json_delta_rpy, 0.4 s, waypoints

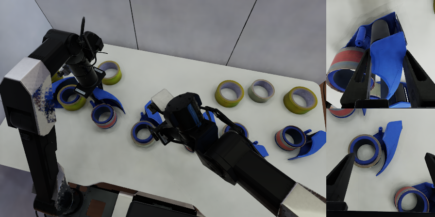R 282 57 183, 46 57 -68, 81 -59 5, 90. L 360 315 83, 0 -1 -100, 96 -27 0, 39. Camera 77 8 690, 41 10 -91, 23 -97 0

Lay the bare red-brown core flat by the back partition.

{"right": {"position": {"x": 0.0, "y": 0.0, "z": -0.1}, "grip": 0.94}, "left": {"position": {"x": -28.6, "y": -82.2, "z": 51.9}, "rotation": {"roll": -7.1, "pitch": -3.0, "yaw": 24.6}, "grip": 0.00}}
